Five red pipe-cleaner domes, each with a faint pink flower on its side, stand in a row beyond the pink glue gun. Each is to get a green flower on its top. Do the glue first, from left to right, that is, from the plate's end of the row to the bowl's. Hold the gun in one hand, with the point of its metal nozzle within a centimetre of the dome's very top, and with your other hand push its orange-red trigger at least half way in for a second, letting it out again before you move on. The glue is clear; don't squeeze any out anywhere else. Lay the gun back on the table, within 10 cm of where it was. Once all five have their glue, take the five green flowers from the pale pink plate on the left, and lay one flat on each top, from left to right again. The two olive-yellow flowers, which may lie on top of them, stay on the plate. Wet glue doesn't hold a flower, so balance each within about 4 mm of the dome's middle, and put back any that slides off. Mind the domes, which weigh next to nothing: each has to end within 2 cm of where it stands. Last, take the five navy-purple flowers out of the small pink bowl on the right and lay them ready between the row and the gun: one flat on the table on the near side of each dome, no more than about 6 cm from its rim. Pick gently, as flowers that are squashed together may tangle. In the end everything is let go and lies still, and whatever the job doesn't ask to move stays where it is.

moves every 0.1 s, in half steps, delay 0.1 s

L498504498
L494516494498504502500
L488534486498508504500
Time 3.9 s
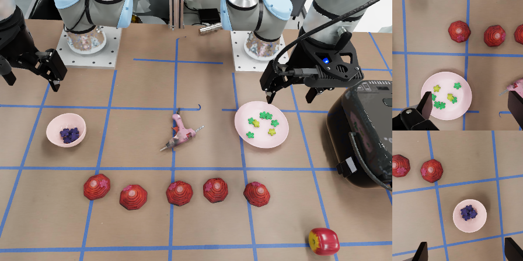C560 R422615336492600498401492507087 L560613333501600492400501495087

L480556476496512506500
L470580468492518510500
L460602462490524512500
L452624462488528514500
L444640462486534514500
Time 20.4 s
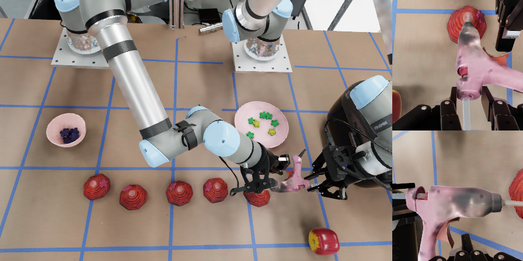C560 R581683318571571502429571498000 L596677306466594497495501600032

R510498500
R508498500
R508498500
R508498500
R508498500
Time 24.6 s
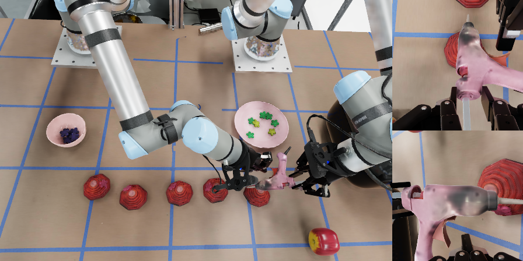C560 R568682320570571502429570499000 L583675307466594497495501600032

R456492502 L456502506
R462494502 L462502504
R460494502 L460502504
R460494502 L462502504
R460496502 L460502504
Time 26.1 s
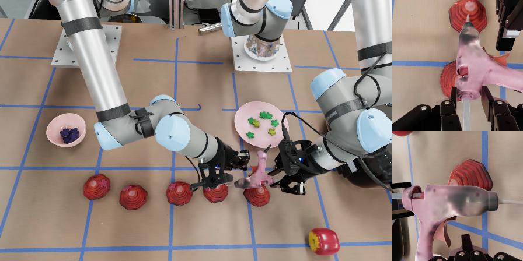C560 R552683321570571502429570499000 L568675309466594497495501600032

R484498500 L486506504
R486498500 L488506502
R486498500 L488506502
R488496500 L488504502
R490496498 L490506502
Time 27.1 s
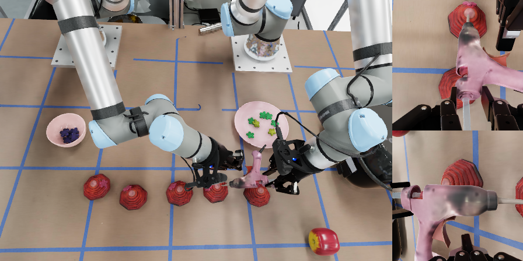C560 R549684321570571502429571499000 L564676309466594497495501600032

R492496500 L492506504
R492496498 L492506502
R492496498 L492506502
R492496498 L492506502
R492496498 L492508502
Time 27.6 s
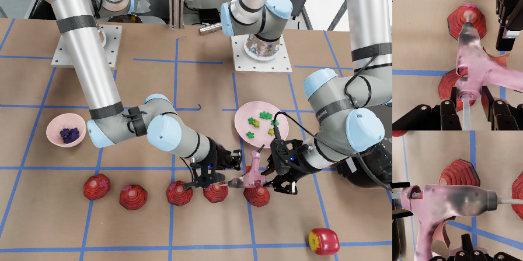C560 R548684321570571502429571499000 L563676309466594497495501600032

R494496498 L494506502
R496496498 L496506502
R496496498 L498506502
R498494498 L498506502
R498494498 L500506502
R500496500 L500504502
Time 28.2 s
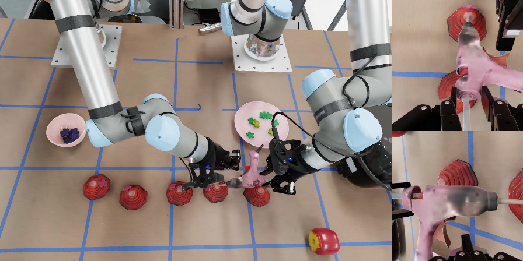C560 R547684321571571502429571499000 L562676309466594497495501600032

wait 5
R504500500
R508500500 L500500500
R510498500
R512498500
R512500500
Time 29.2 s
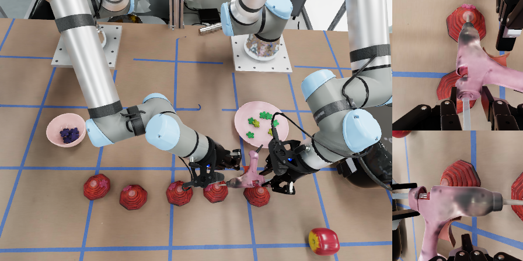C560 R548683321571570502430571498000 L562677309466594497495501600032

R510502500
R510502502
R510502502
R510502502
R510502502
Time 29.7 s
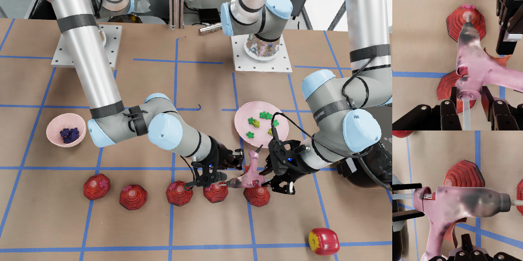C560 R549682321571571502430571498000 L562677309466594497495501600032

R508502500
R508502500
R508502500
R508502500
R508502502
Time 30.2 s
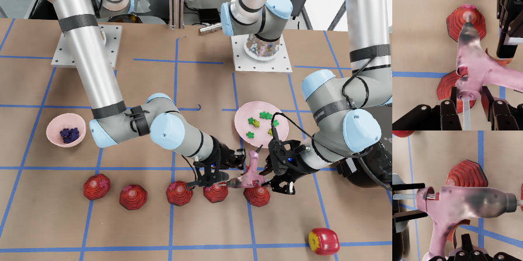C560 R550682321571571502429571498000 L562677309466594497494501600032

R508502502
R508502502
R506502502
R504504500
R502504500
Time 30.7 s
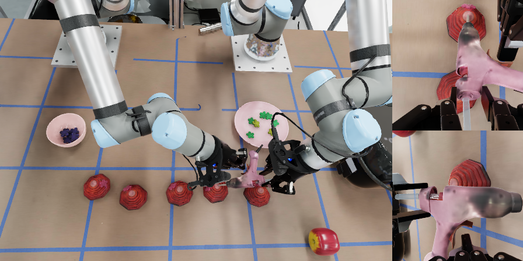C560 R551681321571571502429571498000 L562677309466594497494501600032

R502504500
R502504500
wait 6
R490502500
R480506500
R470510500
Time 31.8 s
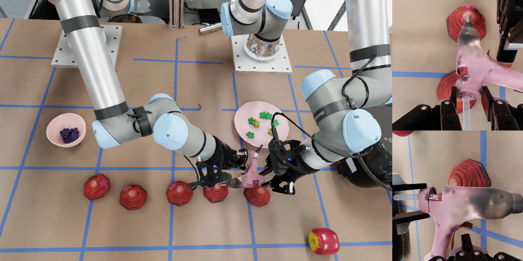C560 R551682321571571502429571499000 L562677309466594497494501600032

R464510498
R468502498 L496498500
R474496498 L494496500
R472490496 L482492498
R466488494 L472490496
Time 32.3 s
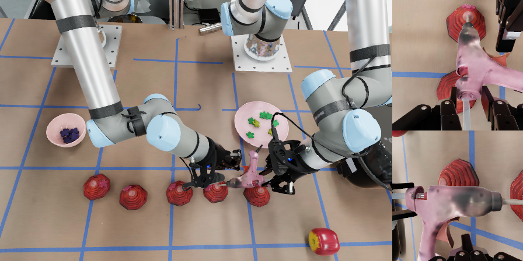C560 R547684321571571502429571499000 L562677310466594498494501600032

R460488494 L464488494
R456488494 L458490494
R452488494 L454490494
R452490494 L452492494
R460490496 L460494494
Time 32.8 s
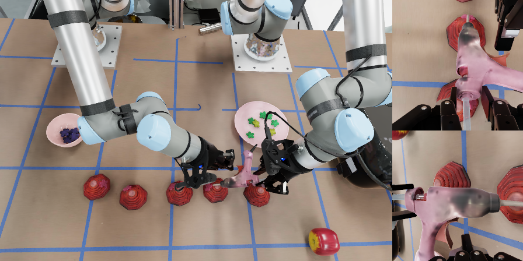C560 R541683320571571502429571499000 L557676309466594498494500600032

R458492496 L460496494
R458494496 L460496494
R454494494 L456496492
R462494494 L462498494
R460496494 L460498494
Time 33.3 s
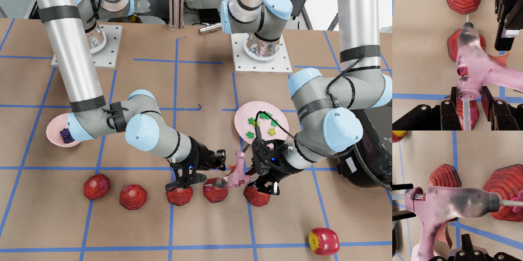C560 R535682320571571502429571499000 L551675308466594498494501600032

R460496494 L460500494
R458496496 L460500494
R460496496 L462502494
R462498496 L464502494
R466498496 L466502494
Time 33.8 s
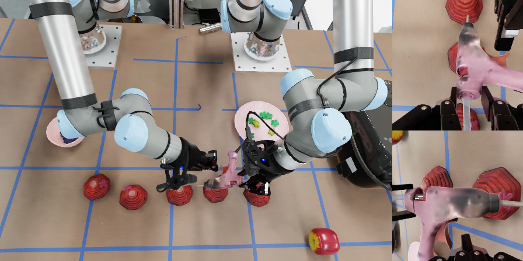C560 R529682319571571502429571499000 L545675308466594498494501600032

R468500496 L468502494
R470500496 L472502494
R472500496 L474502496
R476498496 L476504496
R480498498 L480502496
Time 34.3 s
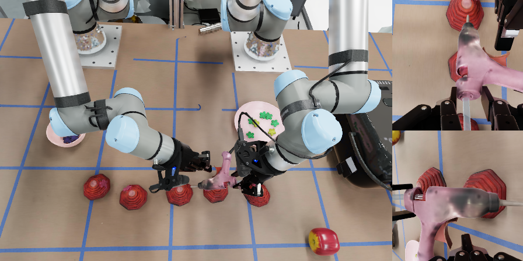C560 R524682319571571502429571499000 L540675307466594498494501600032

R482498498 L482504496
R484500498 L484504496
R484500498 L486504496
R484500498 L486504496
R486500498 L488504496
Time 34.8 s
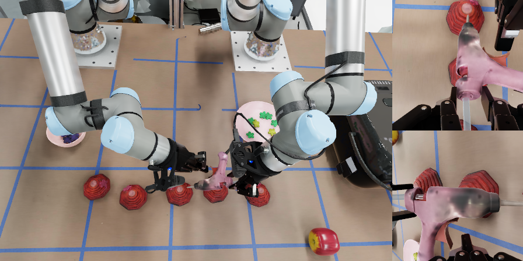C560 R522683318571571502429571499000 L538675307466594498494501600032

R486500498 L488504496
R488500498 L490504498
R488500498 L490502498
R490498498 L490502498
R490498498 L490502498
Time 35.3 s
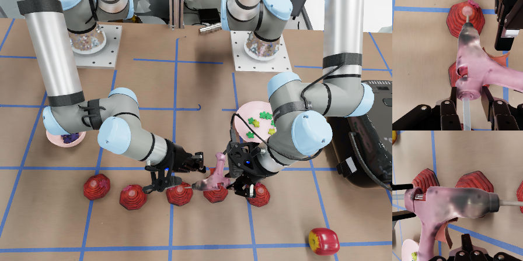C560 R520683318571571502429571499000 L536676307466594498494501600032

R490498498 L492502496
R490498498 L492504496
R490500500 L492504496
R490500500 L492504496
R490500500 L492502498
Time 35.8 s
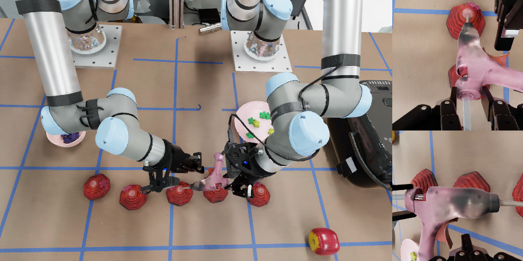C560 R519684318571571502429571499000 L535676307465594498494501600032

R490498498 L492502498
R492498498 L492502498
R494498498 L494502498
R496498498 L496502498
R496496500
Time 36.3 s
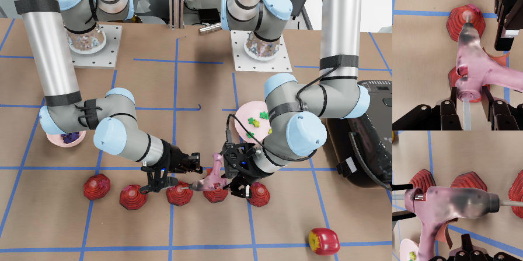C560 R518684318571571502429571499000 L534677307465594498494501600032

R498496500
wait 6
R504500500
R506500500 L498500500
R510500500
R512498500
R512498500 L498502500
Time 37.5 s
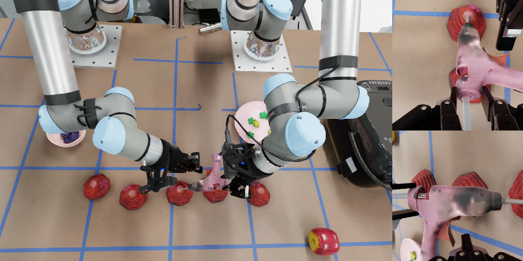C560 R518683318571571502429571499000 L533677306466594497494501600032

R510500500 L498502500
R510500500
R510500500
R510500500
R510500500
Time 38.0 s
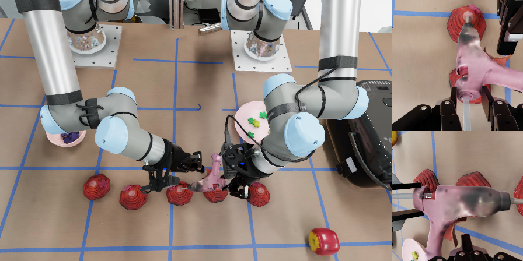C560 R520682318571571502429571499000 L533677306466594497494501600032

R510500500
R510502500
R510502500
R510502500
R510500500
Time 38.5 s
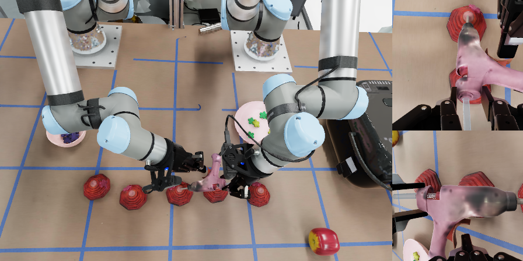C560 R521682318571571502429571499000 L533677306466594497494501600032

R510500500
R508500500
R506502500
R504502500
R504502500
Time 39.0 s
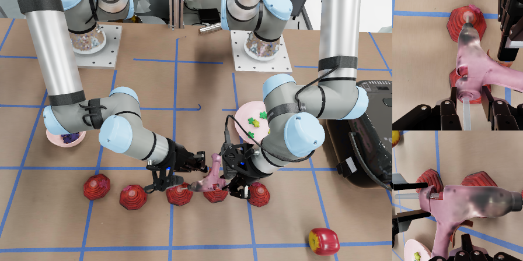C560 R522682318571571502429571499000 L533677306466594497494501600032

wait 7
R488504500
R478508500
R470510498
R464512498
R468504498 L496496500
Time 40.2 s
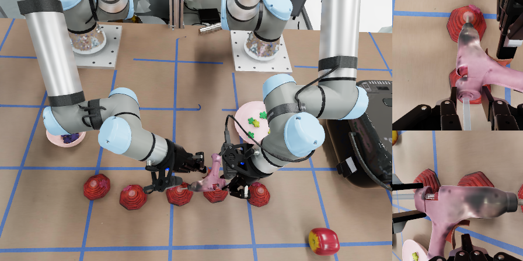C560 R520683318571571502429571499000 L533677306466594497494501600032

R474498500 L494494500
R470494498 L482492498
R464492498 L470490496
R458490496 L462488494
R454490496 L456490494
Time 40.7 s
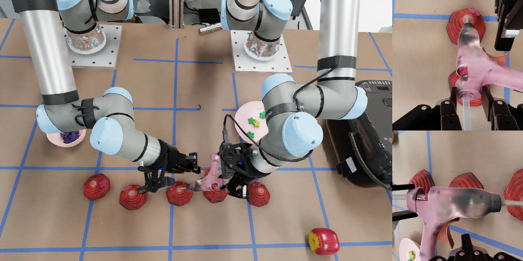C560 R516683318571571502429571499000 L531676306466594498494501600032

R452490496 L454492494
R450492496 L452494494
R456492496 L458494494
R456494496 L458496494
R456494496 L456496494
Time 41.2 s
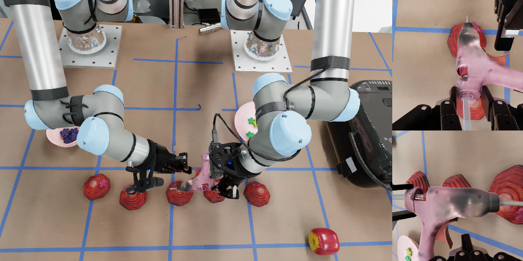C560 R509682317571571502429571499000 L525675306465594497494501600032

R454494496 L454498494
R458494496 L460498494
R458494496 L458498494
R456496496 L458498494
R454496496 L454500494
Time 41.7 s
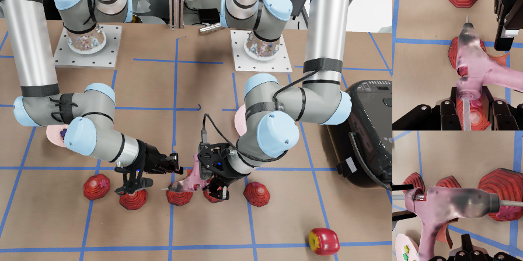C560 R503682316571571502429571499000 L518675305465594498494500600032

R458498496 L458500494
R456498496 L458500494
R456498496 L458500494
R456498498 L458502494
R458498498 L460502494
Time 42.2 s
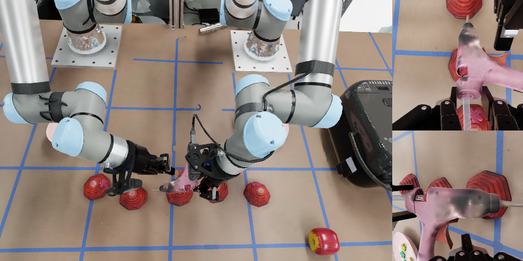C560 R497682315571571502429571499000 L512675305465594498494500600032

R460500498 L460502494
R464500498 L464502494
R466500498 L466502494
R470500498 L470502494
R472500498 L472504494
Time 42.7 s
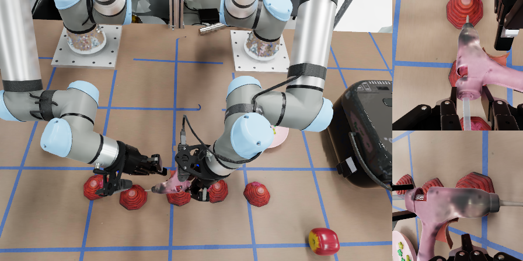C560 R491682315571571502429571499000 L506675304465594498494500600032

R474500498 L474504496
R478500498 L478502496
R480500498 L480502496
R482500498 L482502496
R484502498 L484504496
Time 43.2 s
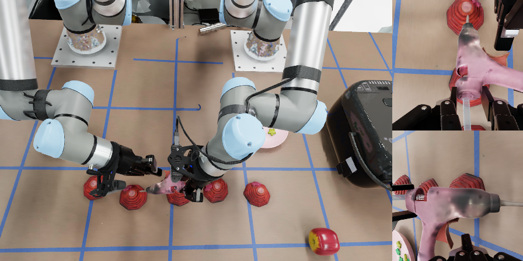C560 R487683315571571502429571499000 L503675304465594498495500600032

R484502500 L486504496
R486502500 L486504496
R486502500 L488504496
R488500500 L488502496
R488500500 L490502496
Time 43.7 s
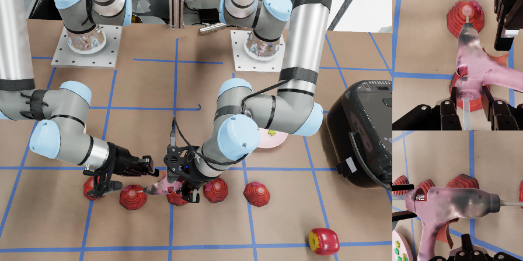C560 R485683314571571502429571499000 L501676303465594498495500600032

R490500500 L490502498
R490500500 L490502498
R490500500 L490502498
R490500500 L490502498
R490500500 L490502496
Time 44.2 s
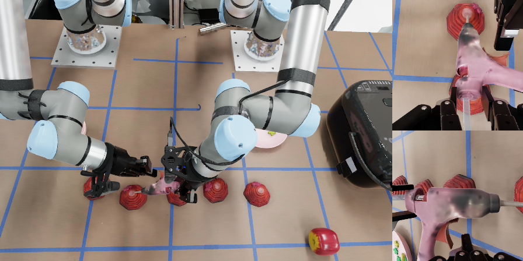C560 R484684314571571502429571499000 L499676303465594498495500600032

R490500500 L492502496
R490500500 L492502496
R490500500 L492502496
R490500500 L492502498
R492498500 L492502498
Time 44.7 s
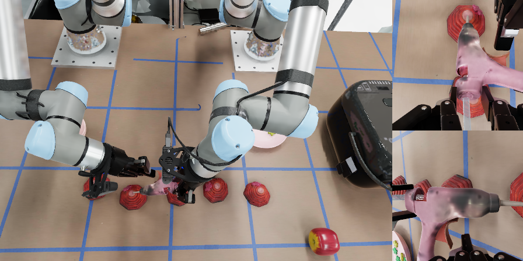C560 R483684314571571502429571499000 L498676303465594498495500600032

R494498500 L494502498
R496498500 L496502498
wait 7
R504500502 L500500500500502502490
R508498502
R512498502
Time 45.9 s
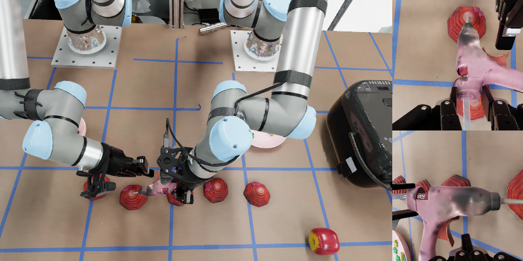C560 R482684314571571502429571499000 L497677303466594497495501600032

R514498500
R514498500
R512498500
R512496498
R512496498
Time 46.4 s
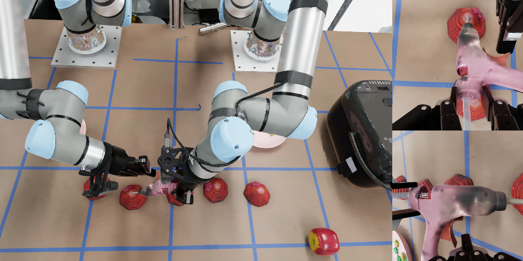C560 R483683314571571502429571499000 L497677303465594497495501600032

R510496498
R510498498
R510498500
R510498500
R510498500
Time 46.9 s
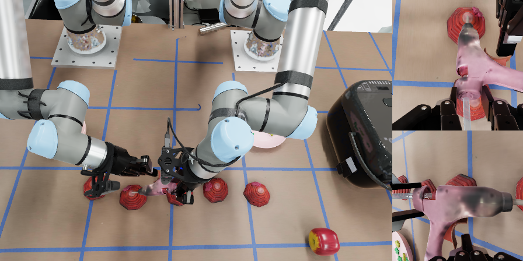C560 R484683314571571502429571499000 L497677303465594498495501600032

R510498500
R510496498
R510496498
R510496498
R508498498
